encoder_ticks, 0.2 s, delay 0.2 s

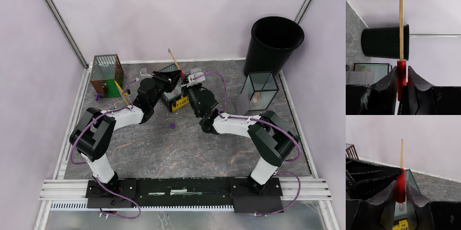R joints 43 98 50 58 24 -5, 406 -17 268, 93 32 18, 33 -94 1, 14. L joints -32 101 54 46 -4 -90, 437 8 252, 89 -46 -2, 2 -1 100, 13. Camera -176 1 949, 50 4 -86, 0 -100 -4
2542,3161,2617,2711,2321,1992,14,1687,3197,2666,2567,2003,1020,13

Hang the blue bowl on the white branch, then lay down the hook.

2540,3161,2616,2698,2313,1991,0,1686,3209,2665,2582,1994,1017,0
